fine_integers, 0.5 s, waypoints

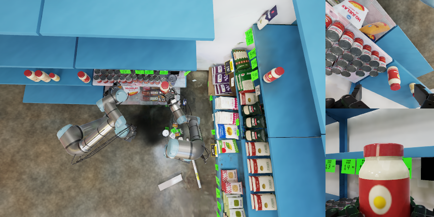R 435 78 308, 68 73 -1, 73 -68 0, 70. L 276 481 333, 26 59 -76, -92 39 0, 87. Camera -18 -3 1656, 21 2 -98, 33 -94 5
43476,7789,30756,-17474,-7579,-17311,7013,27636,48091,33327,-13849,20920,5022,8679

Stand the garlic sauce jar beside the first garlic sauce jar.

38470,27784,27044,-15430,-9533,-15324,2985,27634,48087,33334,-13847,20912,5007,8727
